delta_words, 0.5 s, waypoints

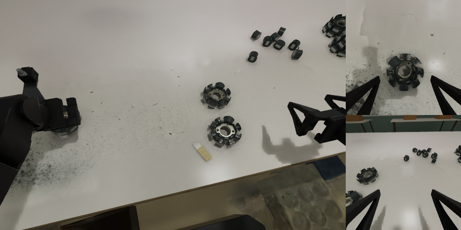R 333 348 225, -20 38 90, 98 0 22, 99. L -303 409 214, -15 89 43, 97 4 26, 99. Camera 460, 1 88 48, 100 -1 0

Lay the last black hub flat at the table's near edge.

L left 2 down 9 away 5 tipaway 0 open 1
